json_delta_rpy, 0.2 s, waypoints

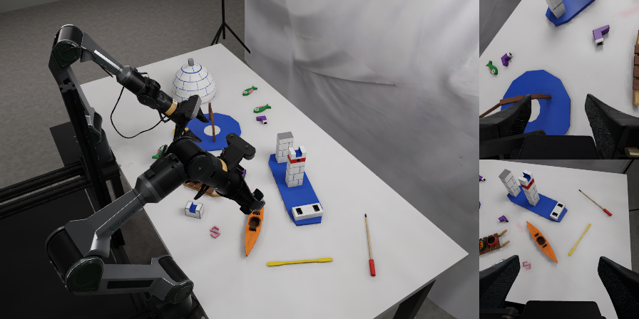R 209 -264 296, 58 10 -81, 16 -99 0, 100. L 312 187 106, 61 -22 -76, -68 -63 -37, 69. Camera -127 -825 1009, 36 63 -69, 86 -50 0

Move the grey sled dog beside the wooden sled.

{"right": {"position": {"x": 0.1, "y": -0.3, "z": 0.1}, "rotation": {"roll": -0.1, "pitch": 0.1, "yaw": 0.0}}, "left": {"position": {"x": -26.9, "y": -44.2, "z": -14.6}, "rotation": {"roll": -7.7, "pitch": 3.4, "yaw": -8.0}, "grip": 0.70}}
